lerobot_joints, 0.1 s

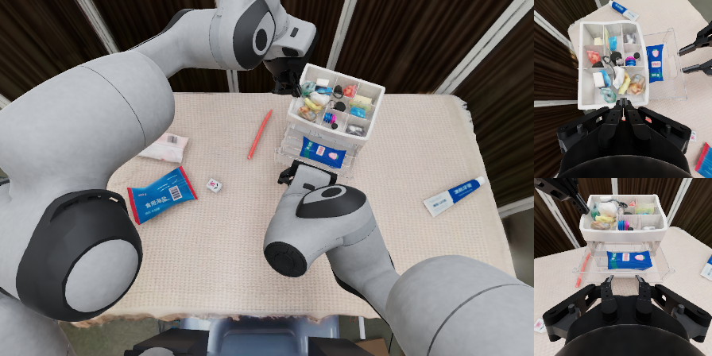R joints 3 -3 18 -147 -101 153 86, 500 -108 176, 71 -23 -67, -31 -95 0, 42. L joints 6 41 -34 -75 0 119 49, 696 -58 245, -2 -40 -92, -92 37 -14, 1. Camera 228 3 842, 36 0 -93, 5 -100 2
{"right_j1.pos": 2.7, "right_j2.pos": -2.9, "right_j3.pos": 18.1, "right_j4.pos": -147.3, "right_j5.pos": -100.8, "right_j6.pos": 152.6, "right_j7.pos": 85.5, "right_grip.pos": 50, "left_j1.pos": 6.1, "left_j2.pos": 41.4, "left_j3.pos": -34.3, "left_j4.pos": -75.2, "left_j5.pos": -0.3, "left_j6.pos": 118.6, "left_j7.pos": 48.8, "left_grip.pos": 2}

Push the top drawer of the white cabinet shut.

{"right_j1.pos": 1.4, "right_j2.pos": 0.8, "right_j3.pos": 16.8, "right_j4.pos": -143.2, "right_j5.pos": -102.4, "right_j6.pos": 153.7, "right_j7.pos": 84.2, "right_grip.pos": 50, "left_j1.pos": 6.0, "left_j2.pos": 41.8, "left_j3.pos": -34.2, "left_j4.pos": -75.6, "left_j5.pos": -0.1, "left_j6.pos": 118.8, "left_j7.pos": 48.9, "left_grip.pos": 0}
